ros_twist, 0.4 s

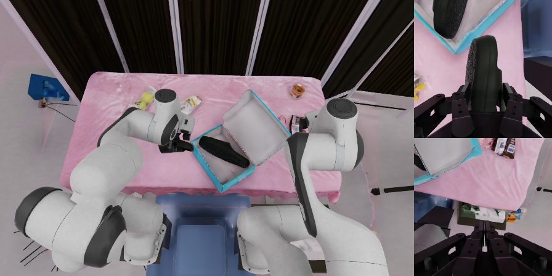R 242 -388 361, 6 -16 -98, 28 -94 17, 1. L 324 136 212, -3 0 -100, -99 11 3, 45. Camera -147 -28 1199, 46 3 -89, 7 -100 1

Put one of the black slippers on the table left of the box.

right_twist: {linear: {x: 0.000, y: 0.000, z: 0.000}, angular: {x: 0.00, y: 0.00, z: 0.00}}
right_gripper: {position: 0.001}
left_twist: {linear: {x: 0.027, y: 0.192, z: -0.138}, angular: {x: 0.01, y: -0.01, z: 0.18}}
left_gripper: {position: 0.005}
